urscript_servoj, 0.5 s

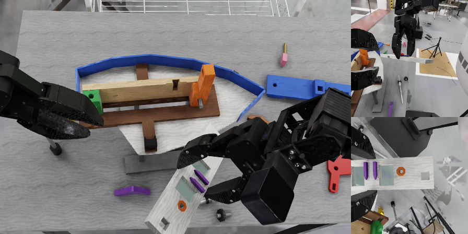R joints -70 -75 76 -137 -12 5 60, 302 -85 267, -4 57 -82, 63 65 43, 60. L joints -65 60 -61 -104 15 -48 -62, 355 71 378, -14 -79 -60, -11 62 -78, 32. Camera 153 3 867, 40 -10 -91, -6 -99 8
servoj([-1.2299, -1.3069, 1.3316, -2.3883, -0.2027, 0.0887, 1.0520]) # right
rq_move(104) # right
servoj([-1.1420, 1.0552, -1.0704, -1.8068, 0.2578, -0.8378, -1.0832]) # left
rq_move(174) # left

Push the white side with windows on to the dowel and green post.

servoj([-1.2914, -1.0452, 1.2152, -2.2691, -0.2725, 0.2636, 1.1610]) # right
rq_move(207) # right
servoj([-1.1087, 0.9804, -1.0568, -1.8221, 0.1492, -0.8514, -1.0069]) # left
rq_move(177) # left
